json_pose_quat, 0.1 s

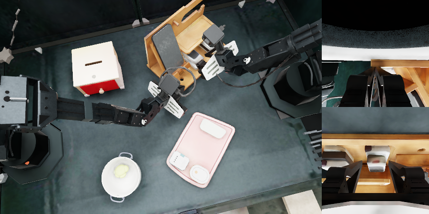R 166 -177 48, 62 36 -70, -51 86 -1, 48. L 87 -86 23, 48 -78 -40, 85 53 -1, 0. Camera -181 22 665, 32 -3 -95, -22 -97 -5
{"right": {"position": [0.166, -0.177, 0.048], "rotation": [0.375, -0.247, 0.888, 0.100], "gripper": 0.048}, "left": {"position": [0.087, -0.086, 0.023], "rotation": [0.477, 0.403, 0.732, -0.271], "gripper": 0.000}}

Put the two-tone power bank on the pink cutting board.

{"right": {"position": [0.171, -0.170, 0.046], "rotation": [0.378, -0.247, 0.886, 0.105], "gripper": 0.049}, "left": {"position": [0.088, -0.076, -0.001], "rotation": [0.462, 0.410, 0.744, -0.254]}}
